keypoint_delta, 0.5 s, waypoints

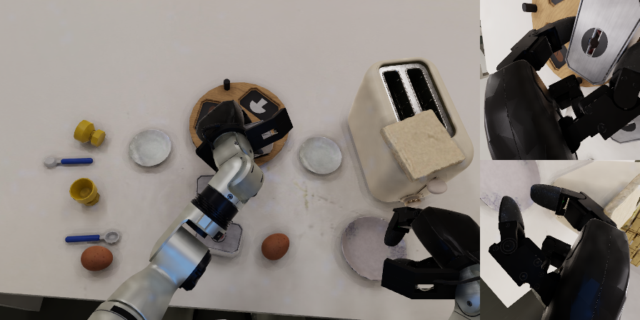R 237 564 131, -26 97 -3, -10 0 99, 20, tips 5 72 130, 4 99 126, -40 44 61. L 23 616 361, 50 85 15, 29 0 -96, 53, tips -5 -54 133, -7 -116 135, -41 -42 56. Camera 677, 0 89 45, 100 0 0

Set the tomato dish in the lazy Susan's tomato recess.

R500500500501500493499500507t500501500i500499500 L497510499487499547513498458t500500500
